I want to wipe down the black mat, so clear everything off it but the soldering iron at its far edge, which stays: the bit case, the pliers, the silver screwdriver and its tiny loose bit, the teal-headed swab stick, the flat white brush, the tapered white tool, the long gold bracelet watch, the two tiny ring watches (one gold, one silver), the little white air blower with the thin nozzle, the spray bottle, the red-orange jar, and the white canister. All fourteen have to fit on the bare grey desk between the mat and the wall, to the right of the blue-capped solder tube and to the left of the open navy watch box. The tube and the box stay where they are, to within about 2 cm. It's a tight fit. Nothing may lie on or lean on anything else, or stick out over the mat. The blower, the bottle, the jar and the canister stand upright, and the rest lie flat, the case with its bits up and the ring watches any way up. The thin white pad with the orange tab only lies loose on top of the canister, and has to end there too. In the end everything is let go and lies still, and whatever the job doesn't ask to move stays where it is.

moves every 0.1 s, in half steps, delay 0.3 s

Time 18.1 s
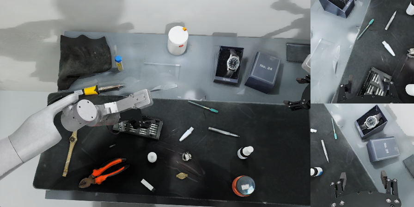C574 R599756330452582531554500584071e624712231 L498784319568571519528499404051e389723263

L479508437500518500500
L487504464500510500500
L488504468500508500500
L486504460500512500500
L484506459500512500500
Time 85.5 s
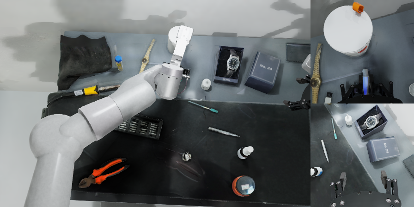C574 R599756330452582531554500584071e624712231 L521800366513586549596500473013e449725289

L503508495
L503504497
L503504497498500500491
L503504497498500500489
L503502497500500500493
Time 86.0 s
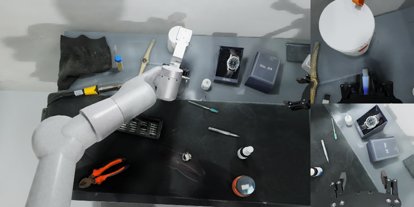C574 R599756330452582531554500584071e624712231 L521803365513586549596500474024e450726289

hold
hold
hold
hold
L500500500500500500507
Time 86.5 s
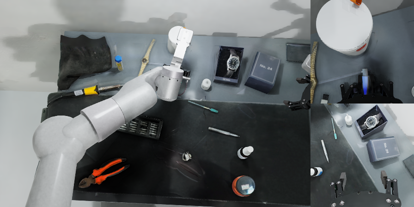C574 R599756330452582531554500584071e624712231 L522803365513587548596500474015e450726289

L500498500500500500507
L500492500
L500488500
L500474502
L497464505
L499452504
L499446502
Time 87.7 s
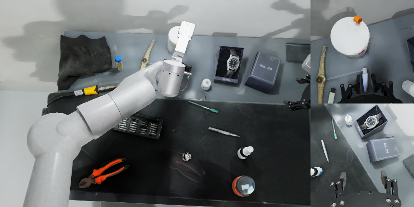C574 R599756330452582531554500584071e624712231 L522793365513586549596500474021e448723290

hold
L498500476500508500500
L500500449500516500500
L499502436500520500500
L503502434500520500500
L501502434500520500500
L500502432500520500500
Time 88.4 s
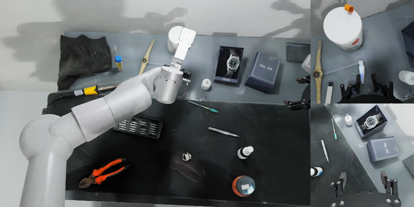C574 R599756330452582531554500584071e624712231 L522792358517586547594500466021e442724290

L500504432500520502500
L502504432500522502500e466518488
L500502432500522500509e468520485
L502502432498518499509
L503502434498520500511
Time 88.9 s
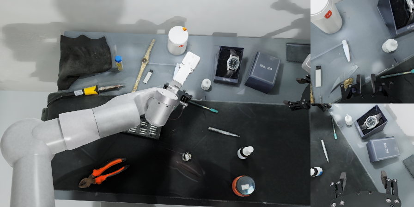C574 R599756330452582531554500584071e624712231 L523793341525586544586500449021e431726288

L502502432500520500506
L500502432500520500508
L502502432500520500506
L502502432500520500507
L502504430498522500500e480516486
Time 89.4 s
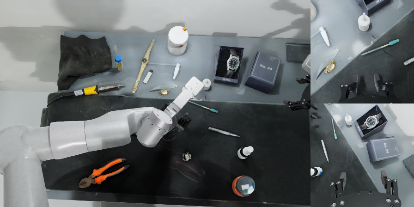C574 R599756330452582531554500584071e624712231 L523793323533587538576500435035e424729285

L502504432498522500500e482518486
L504502431500520498500
L500500459500510498500
L499502463498510500500
L500502459500512500500
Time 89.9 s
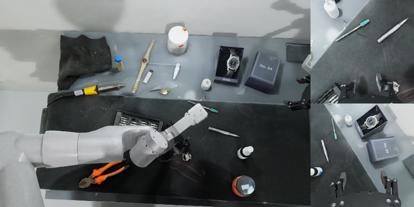C574 R599756330452582531554500584071e624712231 L524793306539586531562500421043e420731283

L502502456500512500500
L500502475498508500500
L500502482500506500500
L499502480500506500500
L501502477500506500500
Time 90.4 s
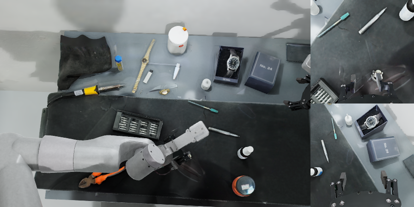C574 R599756330452582531554500584071e624712231 L524793296542586527554500416043e418731282

L500500482500506500500
L500502484
L501502485500504500500
L500502484500506500500
L500500484
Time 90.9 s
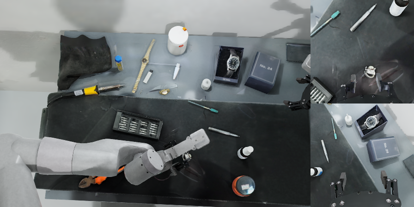C574 R599756330452582531554500584071e624712231 L525793291544586525550500413043e417732281

L498502492
hold
hold
hold
hold
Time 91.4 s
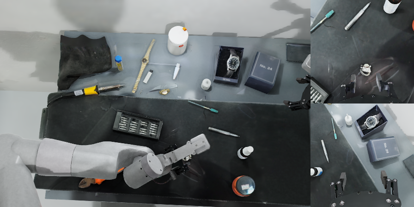C574 R599756330452582531554500584071e624712231 L525793288544586524547500412043e417732281

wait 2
L507512504
L514524507
L516528506
L515528505
L514524505
L513520501
L511514502
L508510500
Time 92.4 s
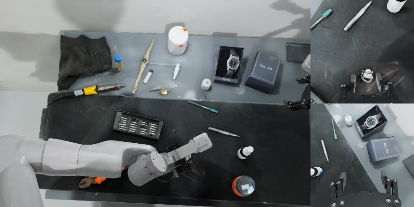C574 R599756330452582531554500584071e624712231 L527799290544586524547500412043e419734281

L506504501500502500486
L504502499500502500486
L502500501500500500479
L502500501500500500486
L502498500500500500492
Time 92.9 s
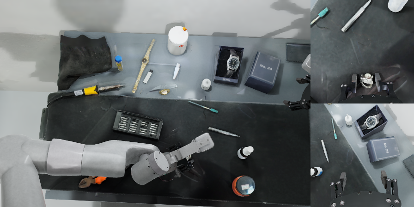C574 R599756330452582531554500584071e624712231 L529802291544587523547500412035e421735281

L502498500500500500492
L502498500500500500492
L502494500
L500488502
L500476502
L500466502
L500456502
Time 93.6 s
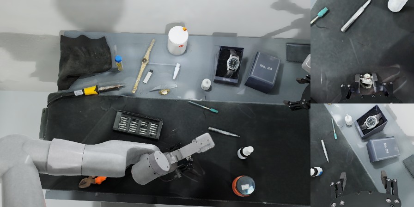C574 R599756330452582531554500584071e624712231 L529802291544587523547499412026e421735281

L501450504
L501468504e498498500
L499488504e499506496
hold
hold
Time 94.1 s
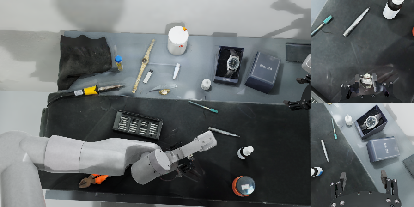C574 R599756330452582531554500584071e624712231 L529793290544587523547499412026e421732283

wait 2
L489496523500504500490
L478492544500508500490
L468488565502508501490
L467488568502510501490
L467486568502510500490
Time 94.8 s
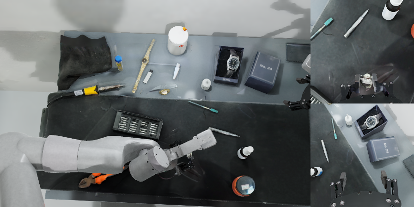C574 R599756330452582531554500584071e624712231 L528792292545587521544499410026e419731282

L467486568502508500490e475442508
L467488568500508502490e482438510
L465486570502510501490
L467486568502510501490
L464488566500510502490
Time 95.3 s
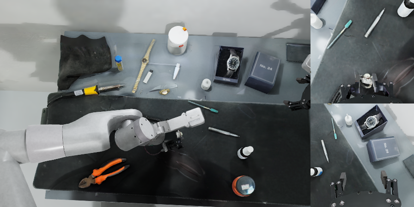C574 R599756330452582531554500584071e624712231 L520789308548586516534499406026e412721283

L467486568502510500490
L465488568502508500490
L466490566500510502490
L467490568502510501490
L470492565502510500490
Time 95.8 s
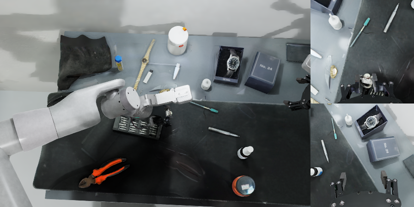C574 R599756330452582531554500584071e624712231 L512786323549586511524499403026e410710285

L470496563500510500490
L471510560500510502490
L473520560502510501490
L484544535500508502490
L495562512
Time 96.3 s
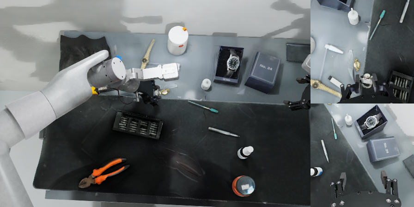C574 R599756330452582531554500584071e624712231 L504785339550586506514499401026e413705287

L501562498e513542501
L500552500e510540500
L505538497
L503528497
L502520500
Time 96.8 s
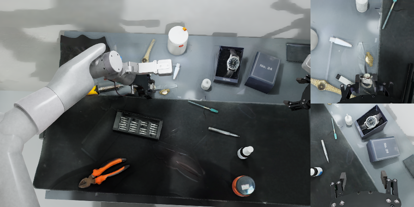C574 R599756330452582531554500584071e624712231 L501797346549587505509500400026e419710288

L502516500
L502510500500502500514
L502504500
L502502500500502500496
L501502498500502500490
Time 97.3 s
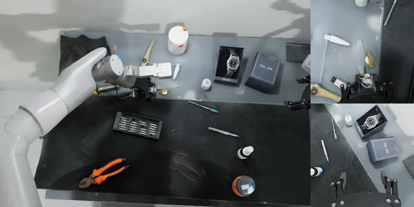C574 R599756330452582531554500584071e624712231 L501802346550587504509500400027e420714288

L501502498500500500494
hold
hold
hold
L500498500500500500511
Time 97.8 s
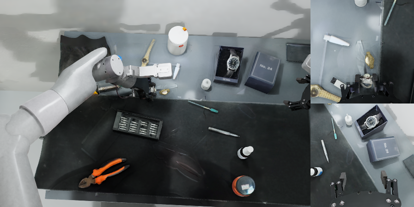C574 R599756330452582531554500584071e624712231 L501803346550587504509500400027e421714288

L500498500500500500511
L500492498500500500508
L501488494
L501476498
L499462504
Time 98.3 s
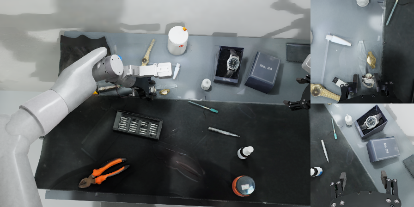C574 R599756330452582531554500584071e624712231 L501803346549587505509501400035e420714288

L501450504
L499446504
L499464506
L499484506
L500496502
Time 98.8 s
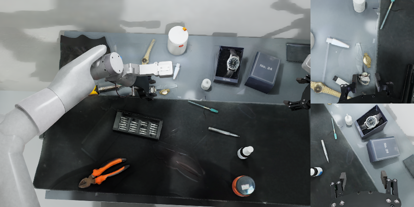C574 R599756330452582531554500584071e624712231 L501796345549587504508499400038e419711288

L499496502
L499496502
L500496502
hold
hold
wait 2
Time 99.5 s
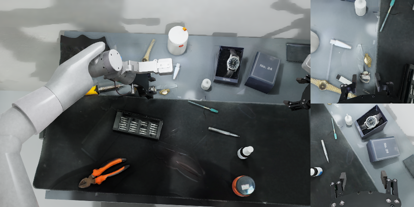C574 R599756330452582531554500584071e624711230 L501792345550587504509500400038e417708288

R496508482500498502500 L475490498500498498500
R492514465500496502500 L450480496500494498500
R495522452500494500500 L434476499500492498500
R492522450500494502500 L436474497501492498500
R494524448499496502500 L433474495501492498500
R494526448498496500500 L433474495500492498500
R494526448500496500500 L433476495500492500500
R491524447500494502500 L433476495502492500500
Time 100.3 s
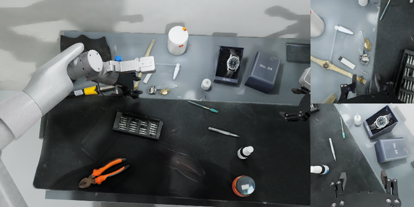C574 R596758321448580530550499587071e626706222 L488787344551586507514500401038e406706283

R493524446 L433476493500492498506e453500460
R494524448498496500500 L433476493500492498506e455502459
R492522448499494502500 L435478495500490498509
R490522449499494502500 L433478493500492500506
R490520449500496502500 L433474495502492500509
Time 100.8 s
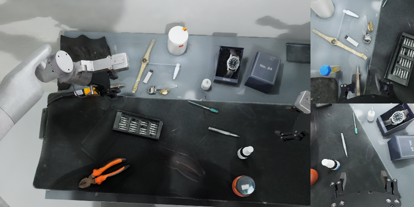C574 R593764309445578529546499589071e626695212 L471780343551585511521500402041e394703273

R490520449500496502500 L433476495501492498507
R492520448499496502500 L433478495501492498510
R490520451499496502500 L431476496502492500507
R490520451500496502500 L433476495500492500509
R488520451501494504500 L433476495500492500506
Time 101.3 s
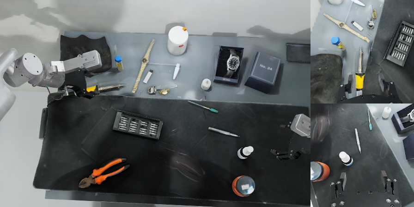C574 R590769297441576527541500591071e624686206 L454774341552584515528499404054e385701263

R488520449501494504500e491488481 L431476496502492500507
R488520451 L431476496501490498505e481506461
R489514455500496502500 L431476496501490498505e483508465
R491516453501494504500 L431478496500492498500
R491520453501494504500 L431478496500492500500
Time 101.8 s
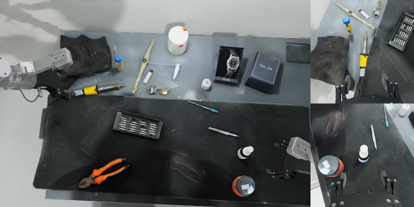C574 R587774284438574524537500593071e621681202 L437767340552583519535500406067e379699254

R488520449 L432476498502490500500
R493512469 L459486500
R494510473499498502500 L465488498
R493512471500496502500 L460484497500496500500
R493514469500496502500 L455484500502492500500
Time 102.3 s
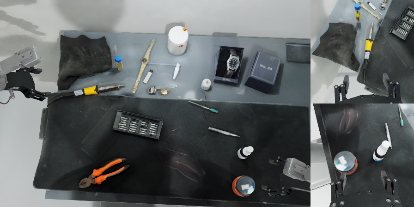C574 R584778273435572523533500594071e620677199 L421761339551583523542499409070e376700246

R496506482 L473492500
R499506486 L479494499
R496506484e500504490 L479492499
R496506482498498500500e500506490 L477492499500496500500
R496502491 L479494499
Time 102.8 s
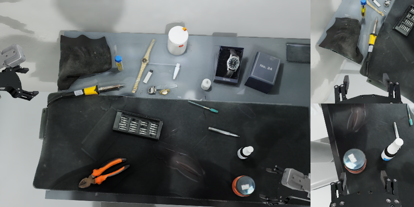C574 R582780268433571522531500595071e619676198 L414758338551582525545500410070e375699243

R498504490 L481496498
R498504490502498501500 L484494500
R498504490 L484494500502498500500
R500504490 L484496500
R501502494 L488498501
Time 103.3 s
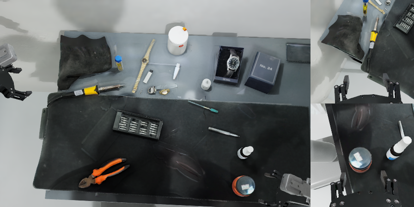C574 R581782264433571521529500596071e619676197 L409757337551582526546499411070e374699242

L496498501
hold
hold
hold
hold
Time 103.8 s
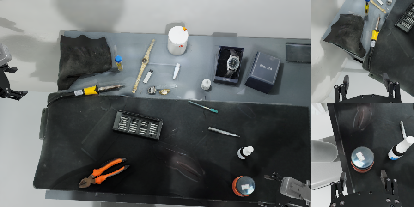C574 R581782263432571521529500596071e619677197 L407756337551582527547500412070e374699241

hold
R488512503
R479522507
R465532510
R460540512
R461536509
R467528508
R475522506
R478516503
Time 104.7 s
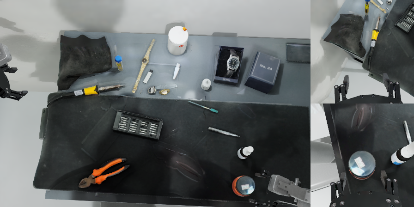C574 R575789265433571521529499596071e621681200 L407756337551582527547500412070e374699241

R484512502
R486510503
R492506502499500502478
R496504501499498502478
R498502500500500500486
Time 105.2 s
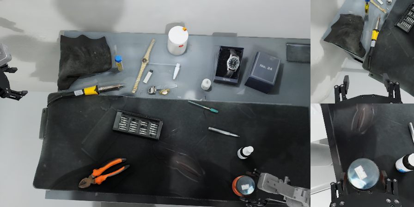C574 R571794267433571521529499596071e623685203 L407756337551582527547500412070e374699241

R498502500500500500489
R500502498498500500489
R500502500498500500489
R500496500
R500490500
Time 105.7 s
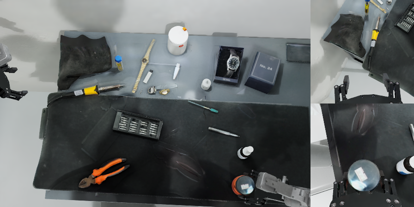C574 R570794267432570521529500596061e623685204 L407756337551582527547500412070e374699241

R500478500
R501464504
R501454506
R501450506
R499466504
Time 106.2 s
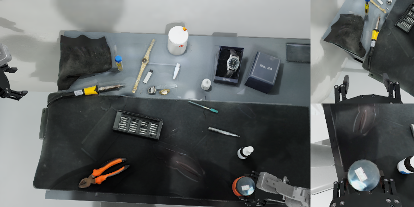C574 R570792266432570519529501596061e622684203 L407756337551582527547500412070e374699241

R501486504
R499494502
R499496504
R499496504
R499496504
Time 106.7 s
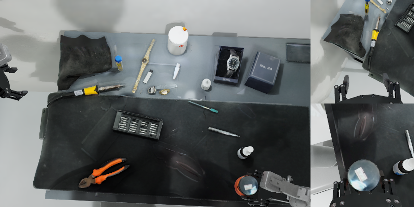C574 R570785266432571520529501596061e620680199 L407756337551582527547500412070e374699241

R499496502
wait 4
R496476507500502500490
R491452513500506500490
R482450529502508500490
R475458541501508498490
R466468549502508500490
R463476552502508500490
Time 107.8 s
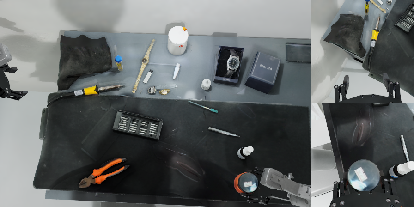C574 R568779269432570522532501595061e619678197 L407756337551582527547500412070e374699241

R457486553500506500490
R456490556500506502490
R454492556502506501490
R454494556502506501490
R454496556500506502490
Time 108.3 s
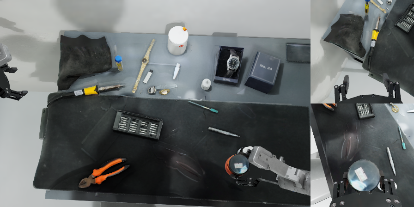C574 R560772282435571527540501592061e621682199 L407756337551582527547500412070e374699241

R454500556500506502490
R454500558502506501490
R454502558500506502490
R454502558500508502490
R454500558502508501490
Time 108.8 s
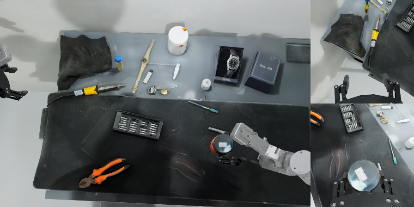C574 R550772296437571532546500589061e625694209 L407756337551582527547500412070e374699241

R454500556500506502490
R454500558500506502490
R452500559502506501490
R452500557500506502490
R452500557500508502490
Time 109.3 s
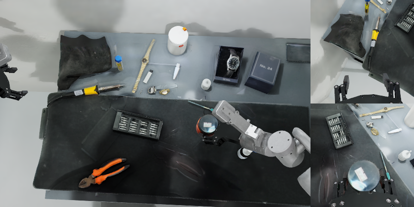C574 R540773311440571537553501585061e625708223 L407756337551582527547500412070e374699241

R453500561502508501490
R452500557500506502490
R454500556500506502490
R454500556500508502490
R454502556500508500490
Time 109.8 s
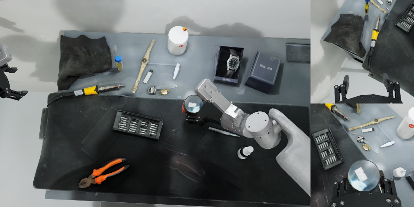C574 R529774325443571542559500581061e620721239 L407756337551582527547500412070e374699241

R452502557500506500490
R452502557500506502490e451536553
R452502557500508502490e448532549
R454504556500508502490
R453504554500506500490
